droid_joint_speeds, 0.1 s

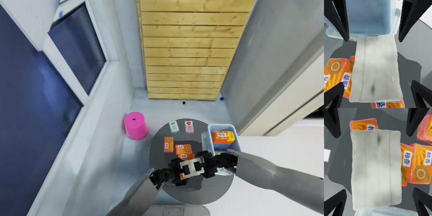R joints -23 -58 71 106 7 -17 35, 368 -152 134, 11 44 -89, 95 21 22, 89. L joints -10 24 -38 -99 -17 9 32, 345 -67 129, 29 -77 -56, -96 -21 -20, 89. Torso joints -429. Base. Camera 157 60 942, 62 1 -78, 1 -100 -1

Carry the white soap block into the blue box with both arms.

[0.01, 0.02, 0.01, -0.04, 0.02, 0.04, -0.04, 0.00, 0.01, -0.02, -0.02, 0.04, -0.01, -0.07, -0.03, 0.01, 0.000, 0.000, 0.000, 0.00]
